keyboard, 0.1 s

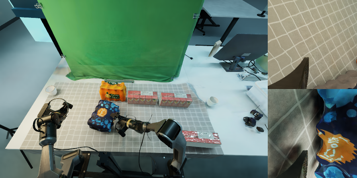R -109 826 373, -75 47 46, -45 -88 15, 99. L -407 681 338, -21 79 57, 46 -43 77, 98. Camera 890, 2 78 62, 100 -3 0

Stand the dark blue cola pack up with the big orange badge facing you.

R> a1 r2 s1 j1 x1
